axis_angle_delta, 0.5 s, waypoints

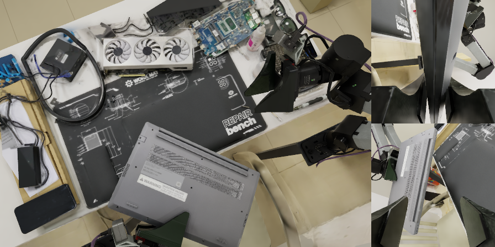R 196 -157 222, 24 97 -7, 67 -21 -71, 77. L 20 118 177, 69 -72 -7, -12 -21 97, 21. Camera 106 67 812, 17 -8 -98, -42 -91 0

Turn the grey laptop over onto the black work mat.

right position: 0.7 0.0 0.5; rotation: 0.29 0.57 0.77 13.4; gripper: 7.8
left position: -0.2 -0.1 2.8; rotation: -0.85 0.52 -0.05 7.7; gripper: 0.0
